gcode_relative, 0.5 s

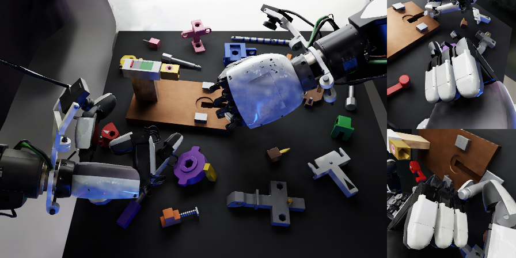R 483 -41 32, 13 7 -99, 33 -94 -2, 10, tips 40 89 65, 43 53 70, 23 74 5, 38 72 -9, 49 71 -26. L 432 119 65, 87 -27 -41, -43 -84 -34, 94, tips 27 -133 76, 28 -11 81, 17 -76 7, 31 -76 -4, 42 -80 -24. Camera 138 46 463, 56 0 -83, -4 -100 -3

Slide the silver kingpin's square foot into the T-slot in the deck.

T1 G91 G1 X0.7 Y-4.7 Z0.5 A0.0 B0.0 C0.0 S0.0
